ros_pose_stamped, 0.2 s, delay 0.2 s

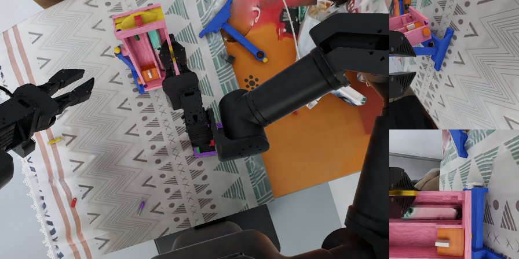R 486 -65 156, 88 -4 -48, 4 100 0, 7. L 466 161 178, 41 -52 -75, 84 53 9, 25. Camera 271 -55 808, -1 -1 -100, -31 -95 1
right_pose: {position: {x: 0.4859, y: -0.0654, z: 0.1558}, orientation: {x: 0.018, y: 0.859, z: -0.012, w: 0.511}}
right_gripper: {position: 0.0073}
left_pose: {position: {x: 0.4660, y: 0.1607, z: 0.1781}, orientation: {x: 0.466, y: 0.812, z: -0.133, w: 0.327}}
left_gripper: {position: 0.0248}

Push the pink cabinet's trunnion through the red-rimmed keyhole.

right_pose: {position: {x: 0.4861, y: -0.0657, z: 0.1558}, orientation: {x: 0.018, y: 0.859, z: -0.012, w: 0.511}}
right_gripper: {position: 0.0000}
left_pose: {position: {x: 0.4546, y: 0.1540, z: 0.1858}, orientation: {x: 0.341, y: 0.845, z: -0.097, w: 0.400}}
left_gripper: {position: 0.0230}
